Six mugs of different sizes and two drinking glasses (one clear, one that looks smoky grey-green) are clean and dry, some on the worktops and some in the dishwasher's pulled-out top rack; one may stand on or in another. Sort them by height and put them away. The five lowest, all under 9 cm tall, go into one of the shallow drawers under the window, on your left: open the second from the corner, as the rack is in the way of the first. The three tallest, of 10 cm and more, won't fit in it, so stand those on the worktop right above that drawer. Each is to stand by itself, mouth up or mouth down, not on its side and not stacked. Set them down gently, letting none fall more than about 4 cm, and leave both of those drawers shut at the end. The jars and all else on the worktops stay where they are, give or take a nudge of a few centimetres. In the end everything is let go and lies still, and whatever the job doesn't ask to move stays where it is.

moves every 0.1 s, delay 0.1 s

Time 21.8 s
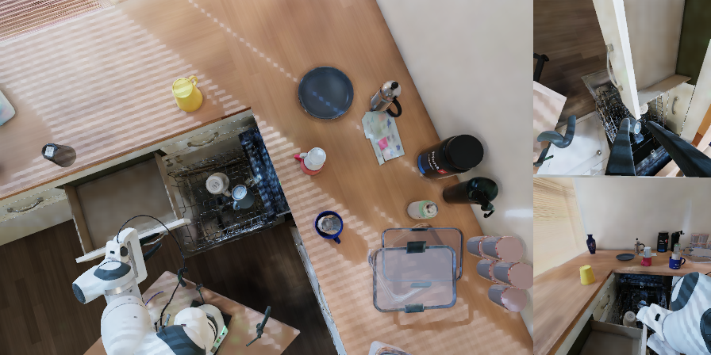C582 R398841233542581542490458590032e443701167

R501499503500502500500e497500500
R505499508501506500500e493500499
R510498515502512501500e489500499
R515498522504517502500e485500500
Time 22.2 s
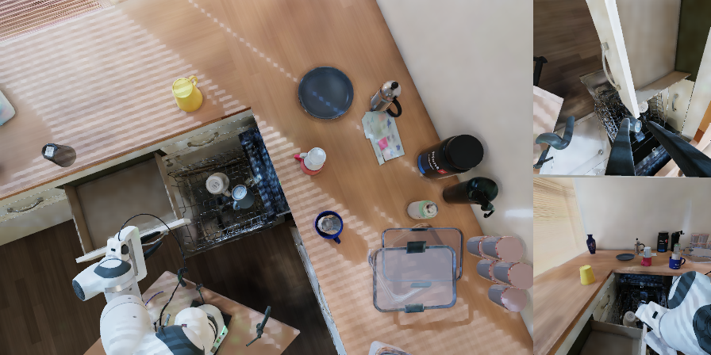C582 R399840236544580541496457590032e442701167

R520499526505521503500e482501502
R525501530505524503500e479503505
R528504531505528504500e476505510
R531507532506531504500e476507516
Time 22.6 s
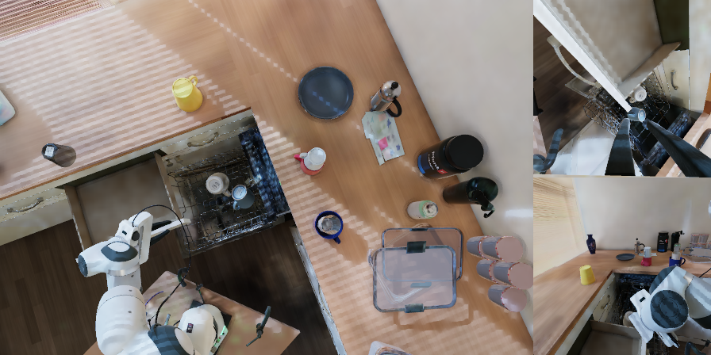C582 R409840247552580531528450582032e435702169

R534511531506532504500e478510522
R537517529506533504500e482512529
R539520528506535505500e487515534
R539525525505535505500e492518538
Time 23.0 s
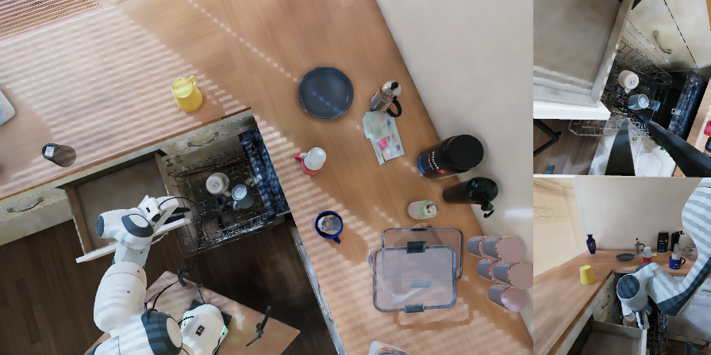C582 R425845260558581511566446553032e427706178

R539530521505535505500e498520541
R538533518505535505500e505522542
R536534514504533506500e512523540
R533533512503532506500e518522537
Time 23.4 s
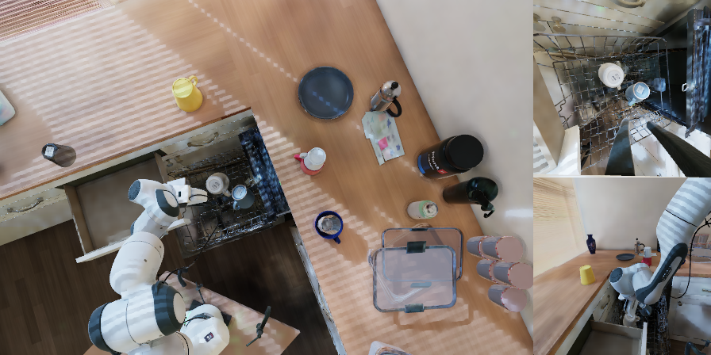C582 R442858268551585488586449507032e427714195

R530532508503530505500e522522533
R526531507502527505500e523521529
R521527505502523505500e522518523
R516521504502519504500e519515517
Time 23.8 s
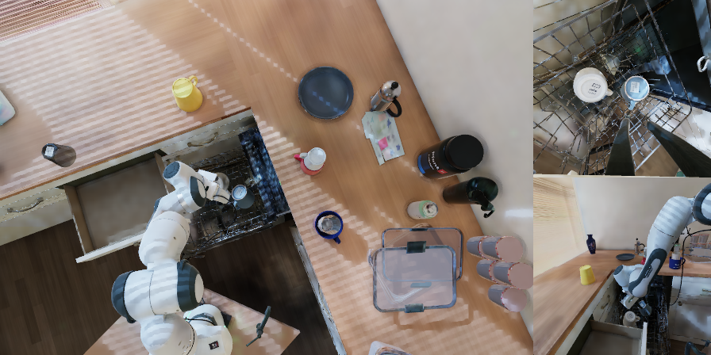C582 R455871271537589473584456468032e435723207

R511514502501514503500e515511511
R504508501500508502500e509506506
R500503502e503503502
R498500501
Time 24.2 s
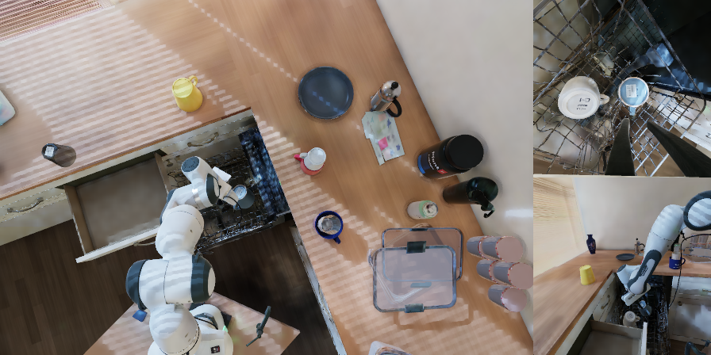C582 R460877272528591469578459453032e441727212

hold
hold
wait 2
R503509496
R505518492500499501500
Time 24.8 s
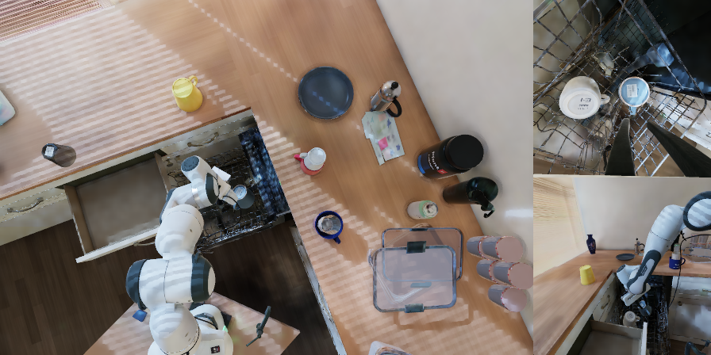C582 R460877272528591468578459453032e441727212

R507525490
R508524491
R508521493
R507522493
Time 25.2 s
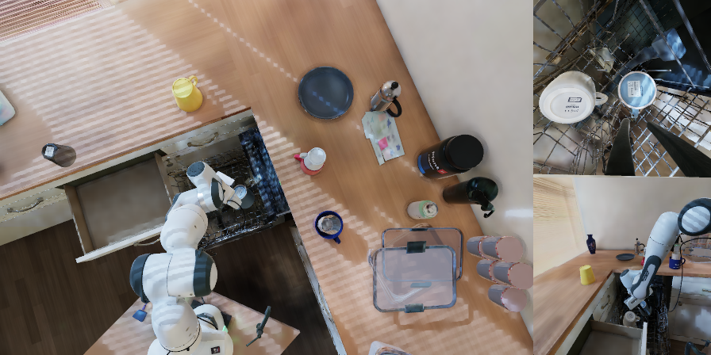C582 R462886268527591468579460454032e441732216

R507524493
R507524493
R506519494
R505514496
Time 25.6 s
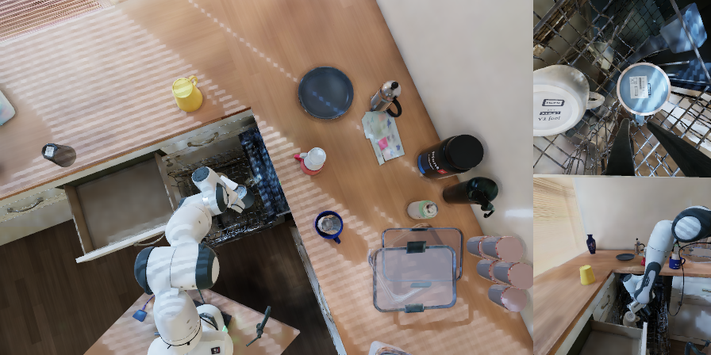C582 R465895264527591468579460453032e442737219

R502506499500500500468
R500502500500500500468
R499500501500500500482
R500500501500500500487
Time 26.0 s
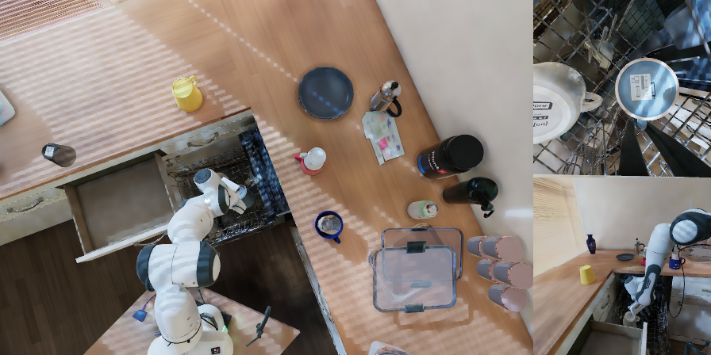C582 R466898264527591468579460453014e442738220

R500500501500500500487
R500500501501500500487
R501495501500496501490
R502491501498492503490
R503487502498491503490
R504485500497491503490
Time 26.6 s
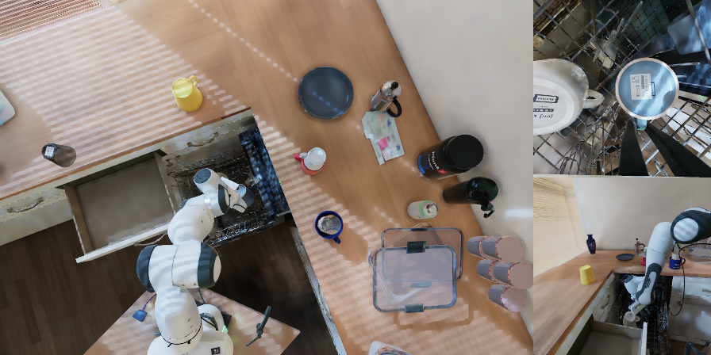C582 R466897264527591469582461459013e443738220

R500481503498494502490
R496477505
R493474507
R492474507
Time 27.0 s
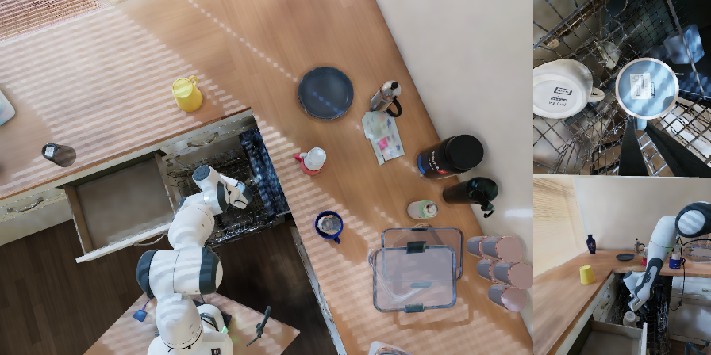C582 R466889266527591469587463467013e444732216

R490471509
R490466510
R489462511
R489462510
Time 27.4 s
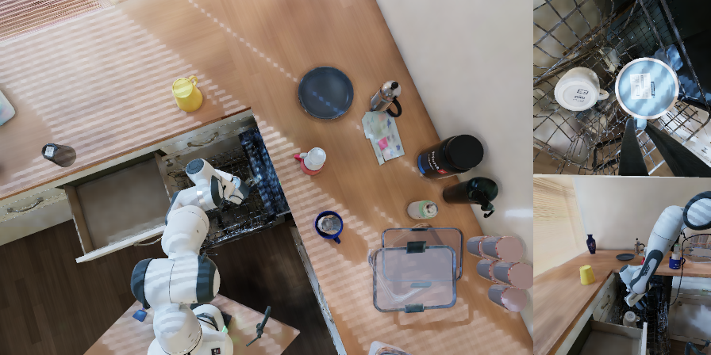C582 R463878270527591469587463467013e444727212

R480464509501498501490
R471465507502496502490
R459465503503495503490
R455466500503494504490
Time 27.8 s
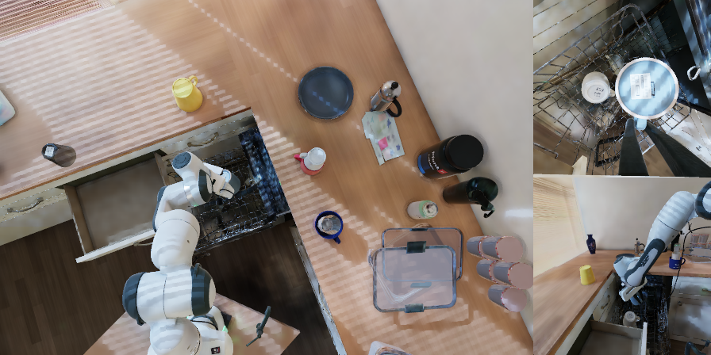C582 R452862275527592472589465469013e441720204

R454468500503493505490
R454469500503493505490
R454468501503493505490
R454468500503493506490
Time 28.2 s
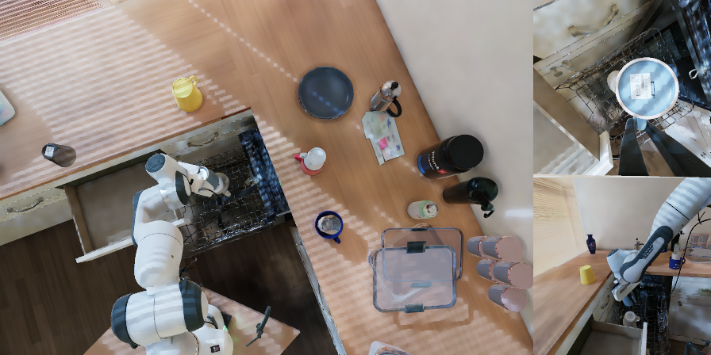C582 R435850276523595478593472476013e439713196

R456469500503494506490
R458470500503494505490
R468477500502495503490
R476483500501496503490
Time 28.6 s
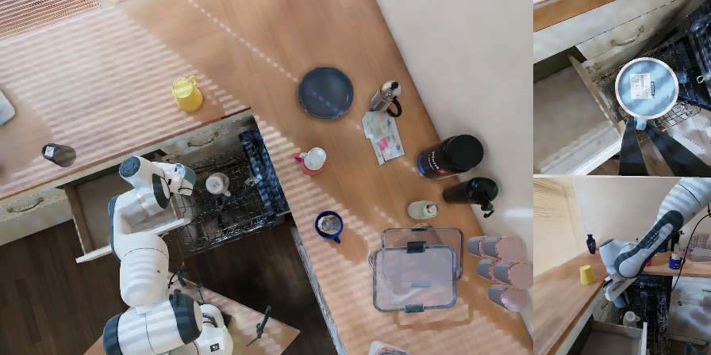C582 R414836277517597486597481486013e437709188

R491493501
R498498500
hold
hold
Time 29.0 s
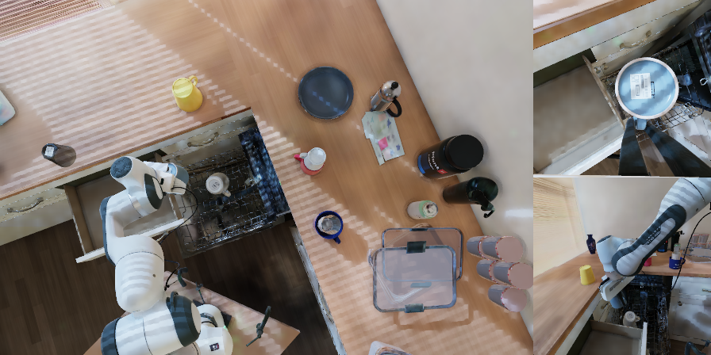C582 R410833277516598487598483488013e436708187

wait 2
R491505500501499501490
R482510501502497502490
R476516501502496503490
R478517502502496503490
R480515503502496503490
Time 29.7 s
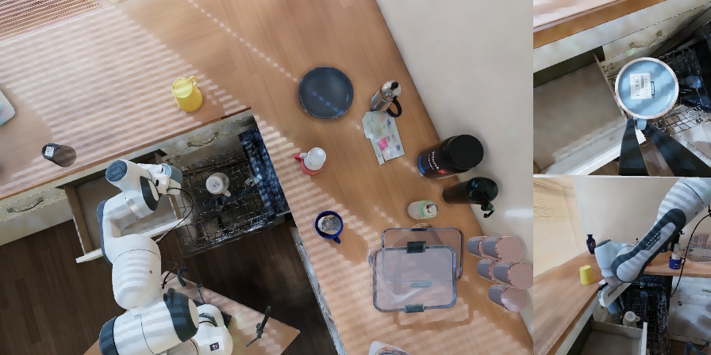C582 R403837277513599490599486492013e434709189

R479514502502496503490
R477515501502496503490
R477516501502496503490
R478516502502496503490
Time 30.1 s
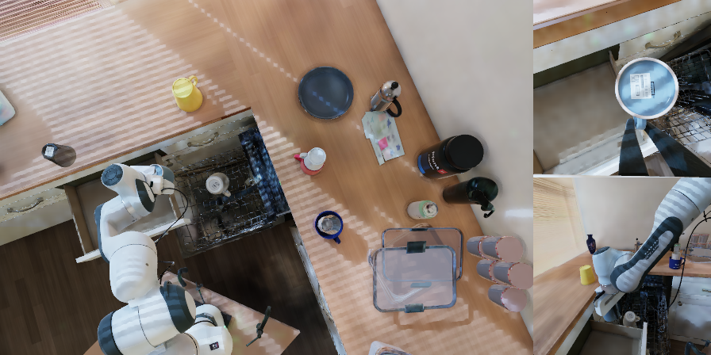C582 R394843277509599493600490498013e432712192

R478515502502496503490
R479514503502496503490
R479515502502496503490
R478515502502496503490
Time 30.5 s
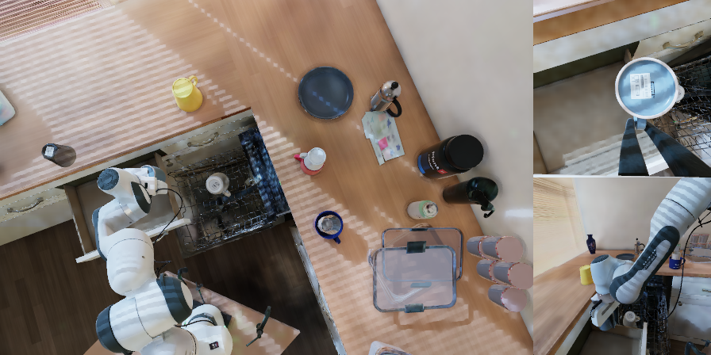C582 R385850278505600496600495504013e430714196

R478516502502496503490
R480517503502497502490
R483519503502497502490
R489523503
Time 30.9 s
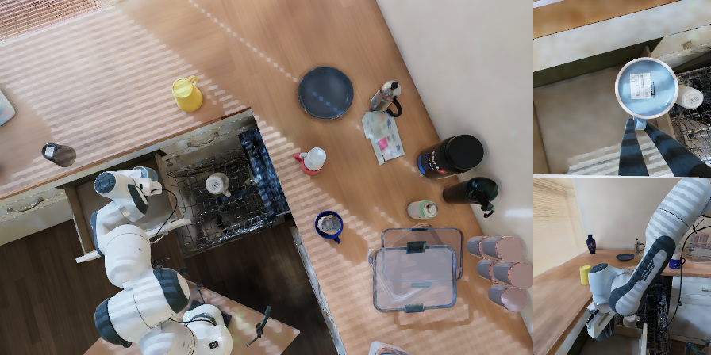C582 R376856278501600499600499509013e427718200

R493525502
R498527502
R499527502
R500526502
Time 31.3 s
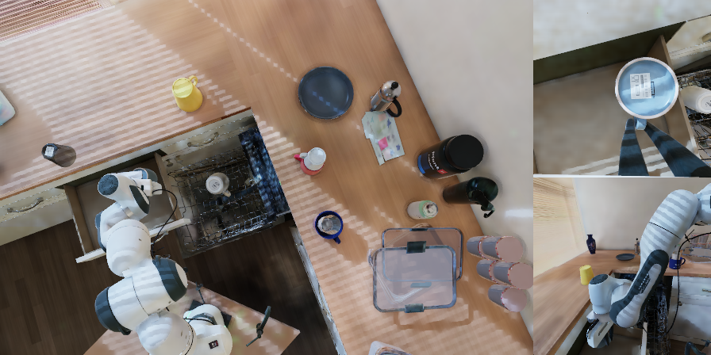C582 R374867278500600499600500510013e424724205

R500525502
R500519502
R500514502
R500506502501499500517
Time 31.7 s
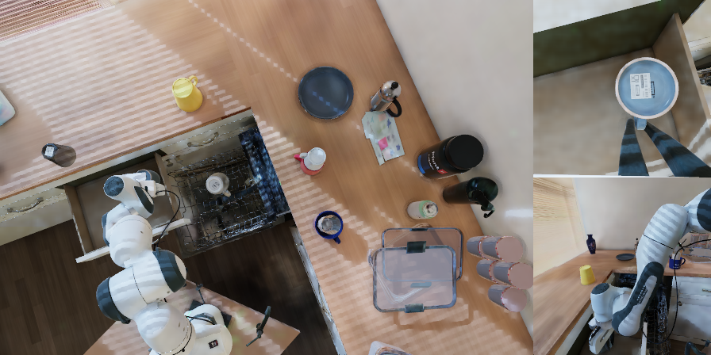C582 R374876278500600499600500510013e422728210

R500503501500499500517
R500503500500500500513
R501502499
R501502499
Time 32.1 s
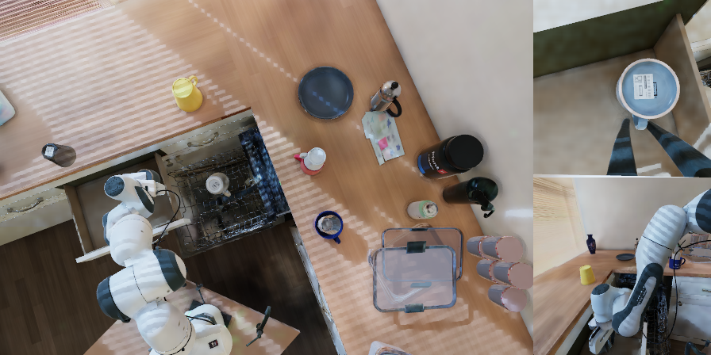C582 R374876279500600500599500510029e422729210

R501502499
R500502499
R500486500
R500471500
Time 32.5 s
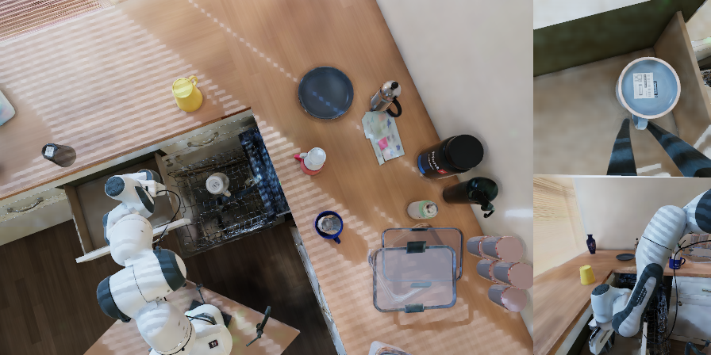C582 R374876279500600500599500510029e423728209

R501450498
R501443497
R518449497499495499500
R534459497499490497500
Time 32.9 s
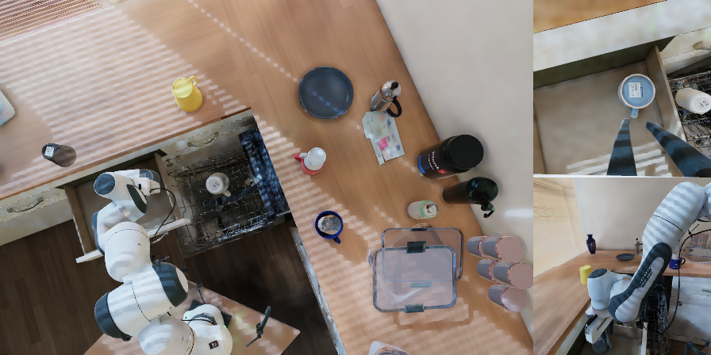C582 R374857279501600500599499512029e427719201

R544469497500489497506
R540473497501490498506
R532481496500491498505
R528488497500493498500
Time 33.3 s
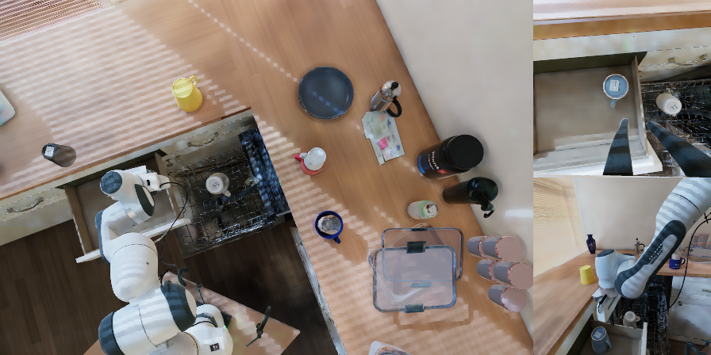C582 R391843279504600501596496526035e433711191

R525500498500494498500
R525507498500494497500
R525514498500495498500
R523516500500496498500
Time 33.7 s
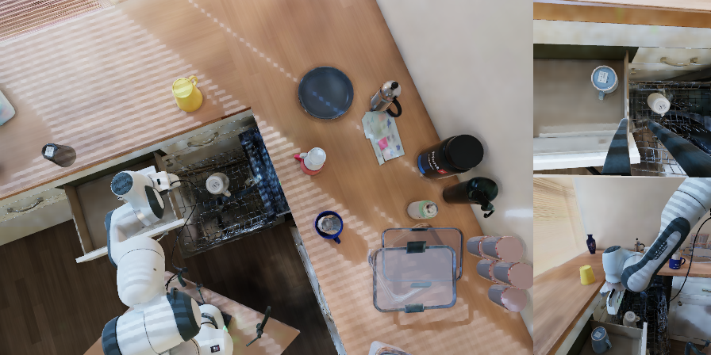C582 R401844278507600501593493535037e436709189

R523518499500496498500
R522518499500496498500
R522516499501496498500
R523516500501495498500
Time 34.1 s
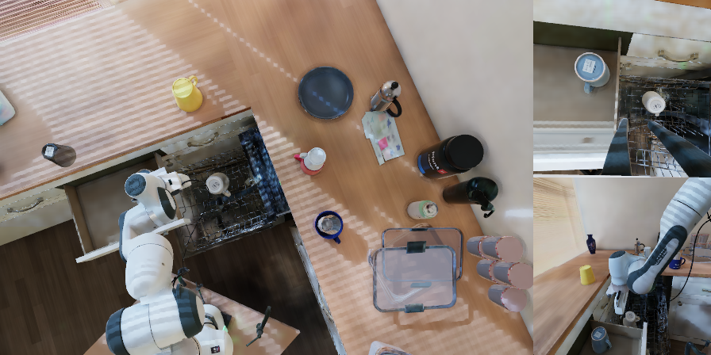C582 R411851278510600501591490540037e438711192

R523517499500495498500
R523518499500496498500
R522517500500496497500
R522516499501496498500
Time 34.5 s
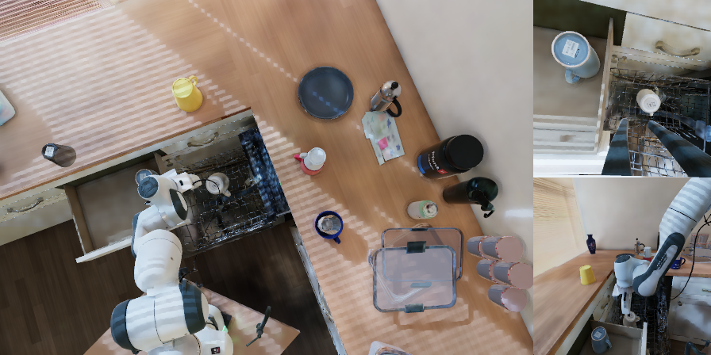C582 R420858278513599502588488546037e440712195

R522516500501496498500
R524517499501496498500
R522518499500496498500
R521517500500495498500
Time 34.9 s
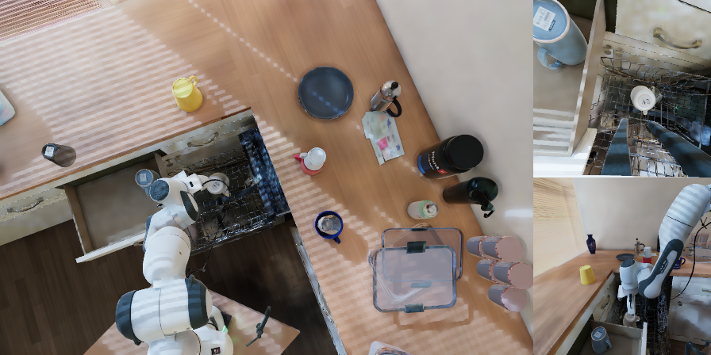C582 R430865277516599503585485551037e441715198

R523516500500495498500
R523516500501496498500
R522517499501496498500
R521517499501496498500
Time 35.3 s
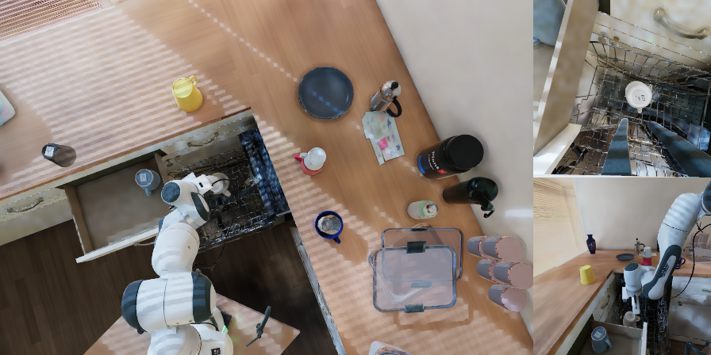C582 R439871277518598505581482556037e443718202

R513510500
R511508501500498498500
R511507501500497498500
R513510500500497498500
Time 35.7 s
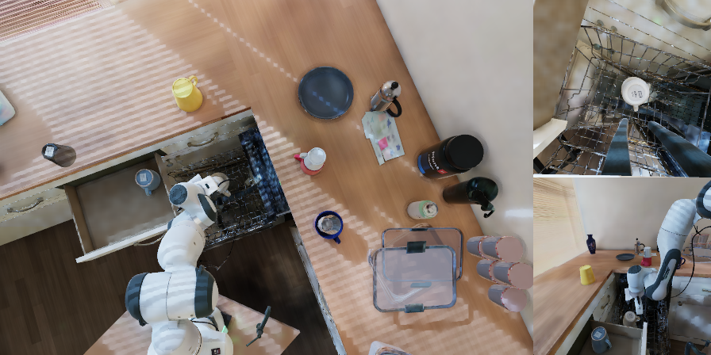C582 R445876277520598506578480559037e444720205

R510508500
R507505501
R506504501501499499500
R506505500
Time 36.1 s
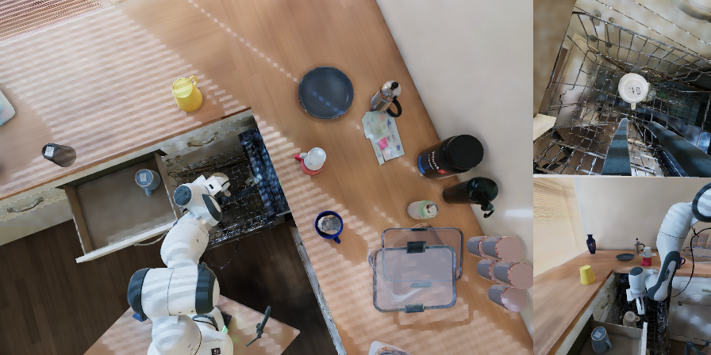C582 R449879277521598506577479561037e444722207

R506505500500499500500
R505504500500498500500
R506504501
R504504500
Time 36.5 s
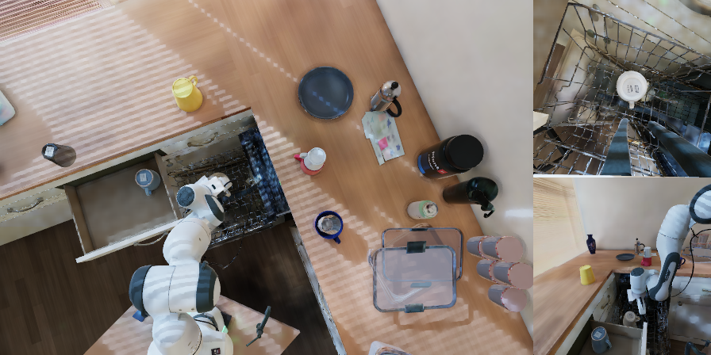C582 R451880277522597507575479562037e445723208

R501502500
hold
hold
hold
hold
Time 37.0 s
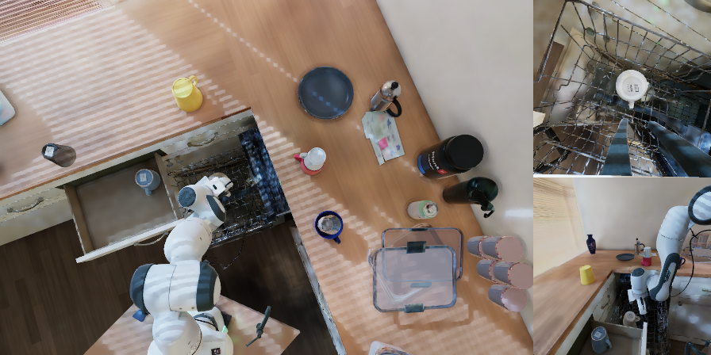C582 R452881277522597507575479562037e444724209

R501509502501498499500
R502518504502497498500
R502526505503496498500
R502526506503496498500
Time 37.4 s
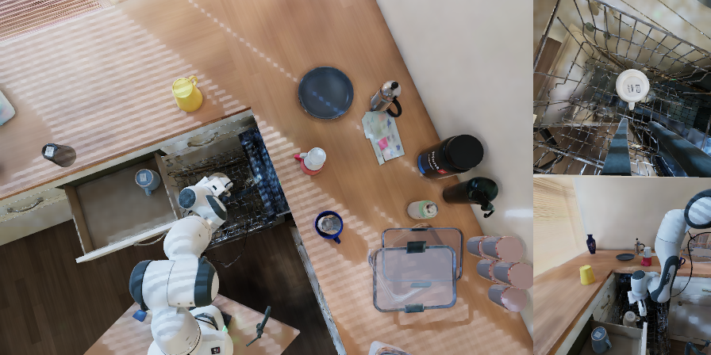C582 R452884277523597509573477564037e443726211

R503523506503497499500
R503523506
R503523507
R504523508
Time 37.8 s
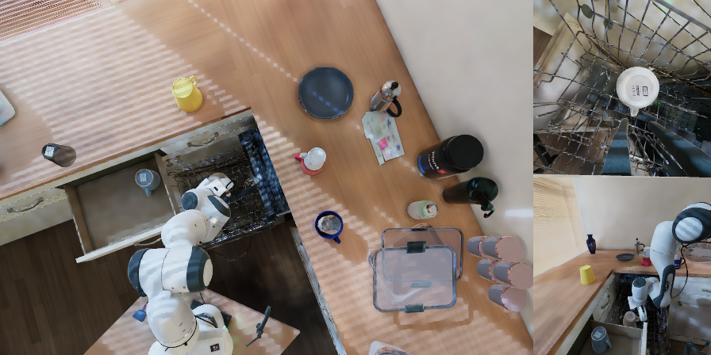C582 R453896279524596513570474566037e438736218

R503522508
R503523507
R502519506
R502515505
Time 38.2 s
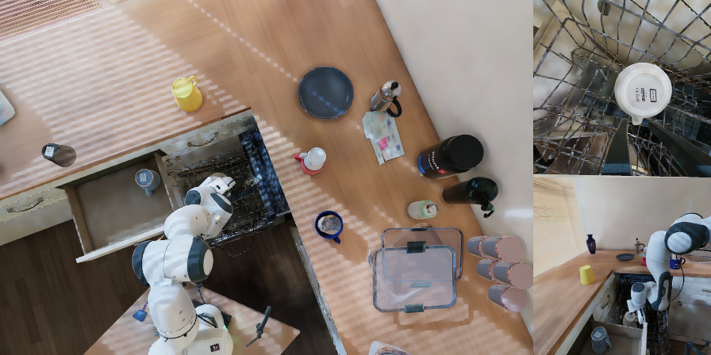C582 R454905282524596513570474566037e437744223

R502507503500500500463
R501501502500500500463
R501499501500500500478
R500499500500500500486
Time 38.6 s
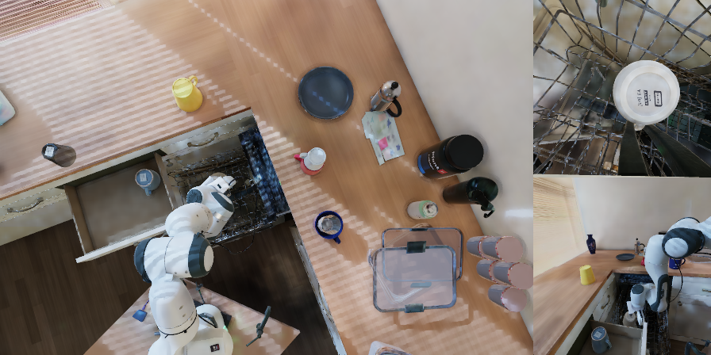C582 R454908283524596513570474566014e437747225

R500499500500500500486
R500499500500500500486
R499488497
R498476494
R496466492
R496466491
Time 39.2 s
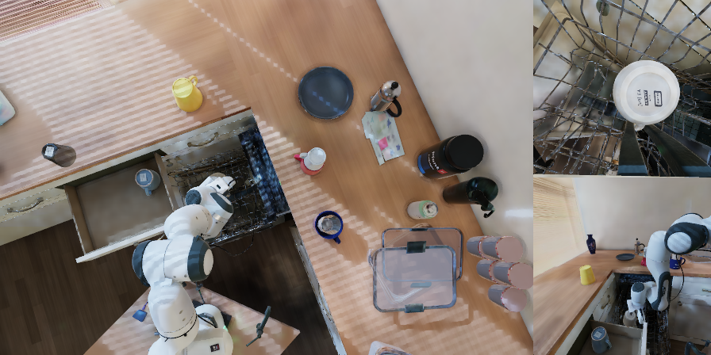C582 R454902281524596513570474566014e437742222

R496469490
R496469490
R496467491
R496467491
